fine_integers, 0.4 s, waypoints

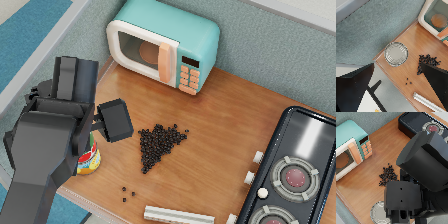R 239 140 193, 34 40 -85, 76 -65 0, 86. Camera 11 -173 853, 45 25 -86, 49 -87 0
23920,14003,19287,-25615,-11736,-7242,8600

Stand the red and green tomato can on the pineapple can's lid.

done
